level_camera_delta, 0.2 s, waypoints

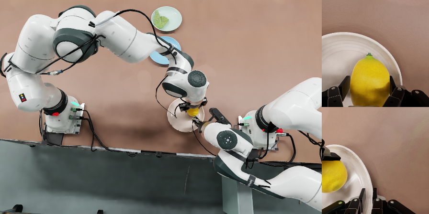R 207 994 226, -8 93 36, 70 31 -64, 17. L 175 984 313, 11 99 -1, 97 -10 22, 68. Camera 1026, 1 95 31, 100 -1 0

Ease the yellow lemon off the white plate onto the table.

R494482498509501493483 L482494503498488501499
